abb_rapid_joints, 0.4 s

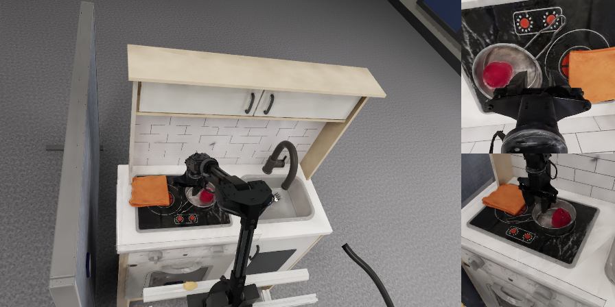R joints 7 21 16 0 49 13, 342 53 105, 3 1 -100, 8 100 1, 33. Camera -208 243 943, 61 -31 -73, -18 -95 25
MoveAbsJ [7.3,21.2,16.5,-0.1,49.1,12.6], vmax, fine, tool0;
g_MoveTo 32.5;

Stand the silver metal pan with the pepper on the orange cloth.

MoveAbsJ [7.4,22.7,16.8,-0.5,47.9,12.9], vmax, fine, tool0;
g_MoveTo 0.0;
